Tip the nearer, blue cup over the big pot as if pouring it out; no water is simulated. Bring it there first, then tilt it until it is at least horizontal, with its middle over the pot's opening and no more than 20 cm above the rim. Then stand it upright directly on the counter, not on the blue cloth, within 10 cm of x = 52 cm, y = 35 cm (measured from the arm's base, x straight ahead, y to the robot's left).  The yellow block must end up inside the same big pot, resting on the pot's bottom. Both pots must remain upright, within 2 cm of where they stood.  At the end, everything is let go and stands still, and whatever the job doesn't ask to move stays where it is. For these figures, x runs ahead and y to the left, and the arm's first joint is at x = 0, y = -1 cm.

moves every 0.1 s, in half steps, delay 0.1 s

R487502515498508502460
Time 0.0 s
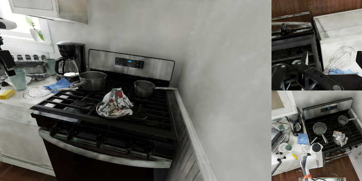C526 R366552360496599511405493532088e337477237

R475506533494514503460
R457508556490524505463
R445508578488532505473
R446508584489532507482
R444510590487534507492
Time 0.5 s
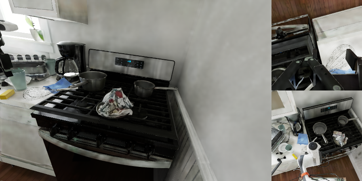C526 R360554365496600508410493542052e337473242

R445510592487536509500
R447508592487536509500
R447508594487538509500
R445508596487538509500
R447508592487536509500
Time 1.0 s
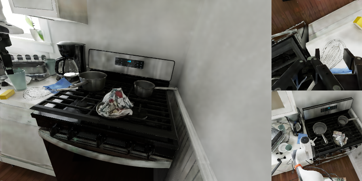C526 R350556378493600502421493560048e340465260

R445510594487538509500
R443510594487538509500
R445510592489538509500
R443510594489538509500
R441510594487538509500
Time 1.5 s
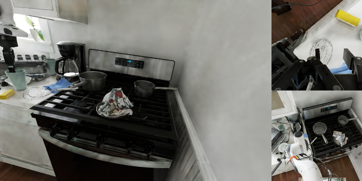C526 R340559392489599496436496576048e344461278

R443510592487536509500
R443510594487538509500
R445510594487538509500
R449510591487536507500
R449510591487536507500
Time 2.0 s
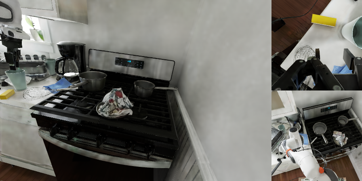C526 R328561406482598493455498589048e349461296

R447510592484536506500
R446510588484536506500
R446510586484534506500
R447510577484532506500
R452508567486528505500
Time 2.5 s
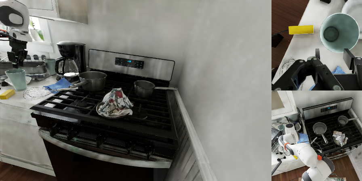C526 R319564420476597491475503597048e354465312

R459504556486522503500
R472500541490516503500
R477498534490514501500
R483498528490512501500
R484498524492512499500
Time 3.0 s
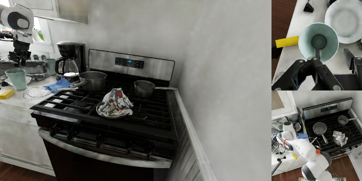C526 R313565429471595490487506599048e357469322

R486498519492510499500
R488500517492510499500
R488498517492508499500
R490500517492508499500
R493498513494506499500
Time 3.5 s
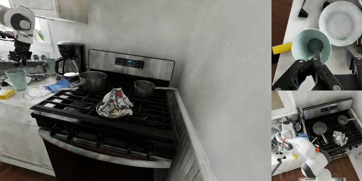C526 R310566433469595490492508599048e357471326

R497498508494506497500
R500498504494504497500
R502496502496502496500
R502496500496502496500
R504496500496502496500
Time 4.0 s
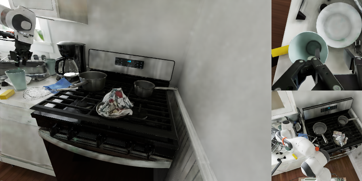C526 R309566434469594489494509599048e357472328

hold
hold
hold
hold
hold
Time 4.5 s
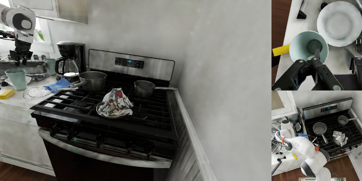C526 R309565434470595488495511599048e357473328

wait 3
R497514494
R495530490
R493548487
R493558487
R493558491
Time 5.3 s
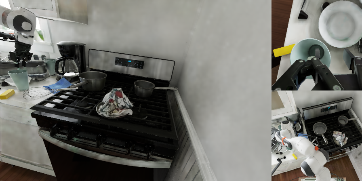C526 R308569432470594486495513599048e357474330

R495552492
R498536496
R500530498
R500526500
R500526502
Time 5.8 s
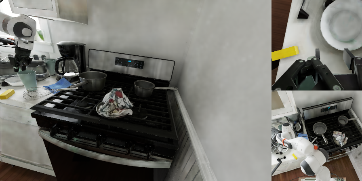C526 R307576431470594485495514599048e357474331

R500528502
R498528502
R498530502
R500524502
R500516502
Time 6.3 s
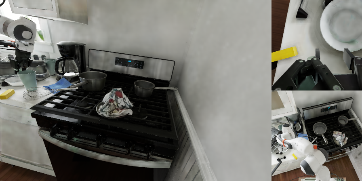C526 R307579431470594485495514599048e357475332

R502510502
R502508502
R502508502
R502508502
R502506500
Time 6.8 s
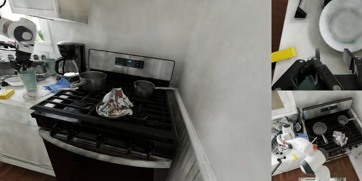C526 R307580432469594486496513599048e357475332

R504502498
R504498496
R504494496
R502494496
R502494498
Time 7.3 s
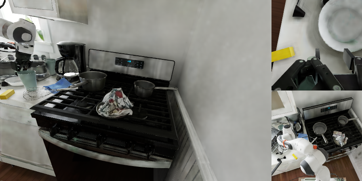C526 R307581432470595488495511599048e357475332

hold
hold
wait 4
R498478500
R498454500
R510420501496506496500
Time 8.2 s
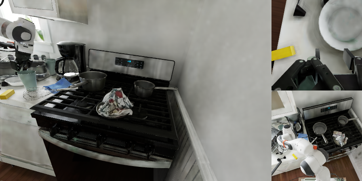C526 R307580431470595489495510599048e357474330

R522394500493512493500
R542410498490526485500
R558440498490538479500
R570474495489544473500
R572494495489544471500
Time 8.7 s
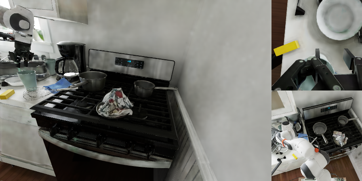C526 R314567432475596491508511599048e356471325

R554500493490534477500
R545500492490530479500
R541498490490528479500
R539496490492526481500
R535496493492522483500
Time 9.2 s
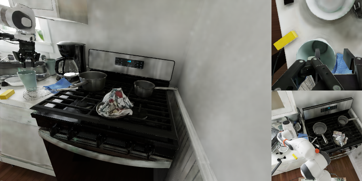C526 R323567433485598491529513595048e356470324

R527494491492518485500
R523496492493516487500
R522494494495514486500
R522494494495514486500
R524494494495514486500
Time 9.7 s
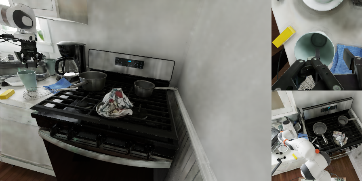C526 R328567432490599491539512591048e355470324

R522494494493512489500
R516494494493510491500
R510494497495508492500
R506494497495506494500
R504494498495504494500
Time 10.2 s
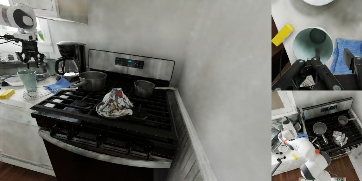C526 R330567432492599491543512589048e355470323

R504494498495502494500
R504494498495502494500
R502494500498502496500
R500496502
hold
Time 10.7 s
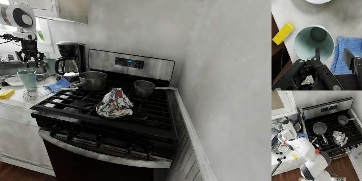C526 R331566431494599490545512589048e355470323

hold
R500504502
R500504502
R498504502
R498504502
R498502502
hold
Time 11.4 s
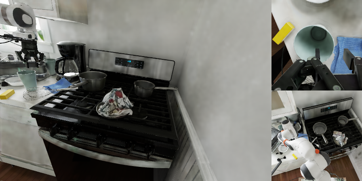C526 R331566431494599489545512589048e355470324

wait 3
R498514504
R496528504502500498500
R497546506
R497552508
R497554508
R499548506
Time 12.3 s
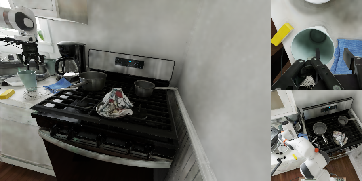C526 R330571432495599488544513589048e355471326

R500534504
R502526502506502499500
R502522500506502499500
R502522498506502499500
R502526498
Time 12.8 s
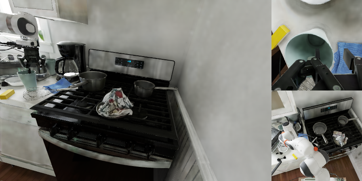C526 R330577433495599488544513589048e356473329

R502526498
R502526498
R502518498
R502512500
R502508500
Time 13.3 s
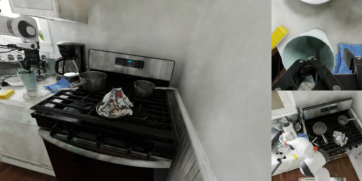C526 R330580432495599488544513589048e356473329

R502506500
R502506500
R502506500
R504506498
R504502496
R503498494
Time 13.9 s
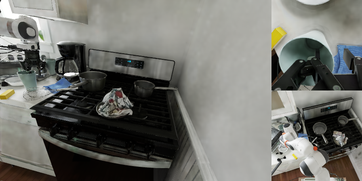C526 R330581433495599489545512589048e356473329

R501494494
R502492496
R500494498
hold
hold
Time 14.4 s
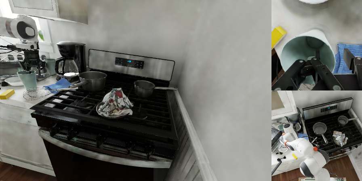C526 R330580432495599491545511589048e355472328

hold
hold
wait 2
R498502500500500500460
R498502500500500500460
R500502500500500500460
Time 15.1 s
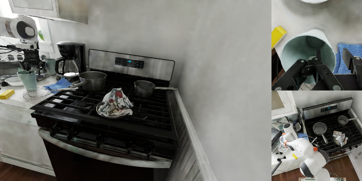C526 R330580432495599490545511589036e355472328

R500502502500500500464
R500500502500500500473
R500500502500500500482
R500500502500500500492
hold
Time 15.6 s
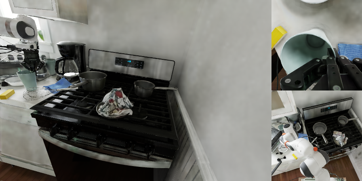C526 R330580432495599490545511589004e355472328

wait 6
R500478502
R502456502
R517412504500490500496
R530374503498482500496
R566358498498468500496
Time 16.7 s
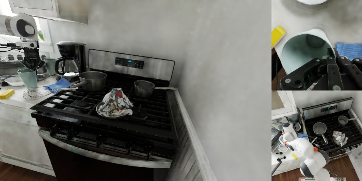C526 R331576434496600491544510589004e355472327

R594358493498458500496
R605388486496456502496
R605418482496458502496
R597440481494460503496
R566460480494468503496
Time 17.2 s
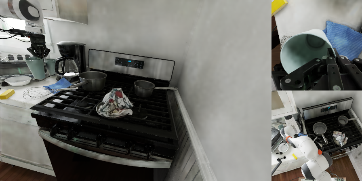C526 R347556434498600492524508597004e357469322

R564460480494468503496
R570454479496466500496
R582446478496464500496
R568452477496472500496
R570452477496470502496
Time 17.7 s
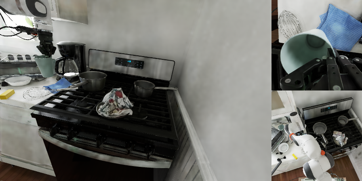C526 R363550433500600491505509599004e360468320

R572452477496468502496
R582450478496464500496
R566456480496472500496
R571458485496470500496
R575460491496468502496
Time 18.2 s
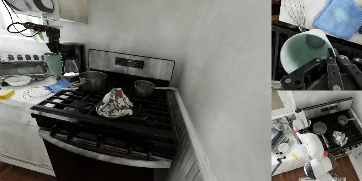C526 R375546432502600491490509599004e362468319

R586460496494464503496
R568468497494472503496
R571476507494472503496
R574482517494470503496
R583482524494466503496
